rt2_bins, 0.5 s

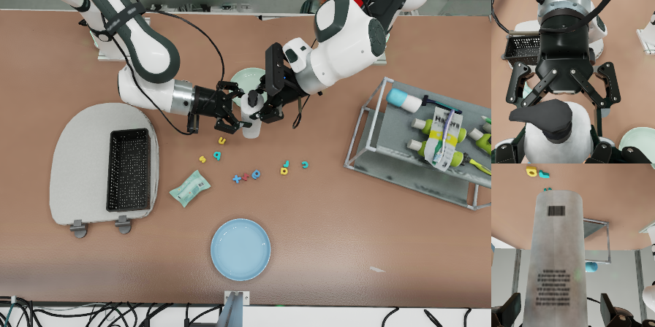R 464 41 285, 1 93 -36, -100 1 0, 89. L 468 45 321, -1 -67 -74, -100 1 0, 67. Camera 882 21 1035, -33 0 -95, 0 100 1

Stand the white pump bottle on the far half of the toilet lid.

0 128 128 127 128 128 128 114 128 128 128 128 128 128 180
